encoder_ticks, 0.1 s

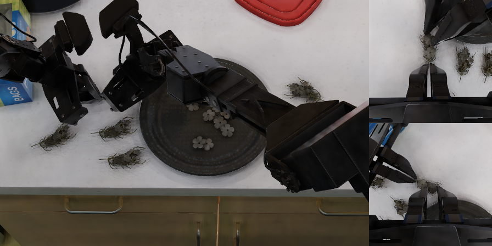R joints 38 67 -38 20 23 -29, 525 144 41, 39 47 -79, 77 -64 0, 18. L joints 0 52 -2 -55 37 112, 508 198 17, 22 -50 -84, -92 -39 0, 3. Camera -1 -1 852, 48 5 -88, 3 -100 -4
2478,2812,1621,2272,2315,1715,18,2051,2640,2021,1420,2473,3327,3

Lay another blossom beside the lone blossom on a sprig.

2478,2807,1627,2274,2309,1714,12,2051,2640,2021,1420,2473,3327,0
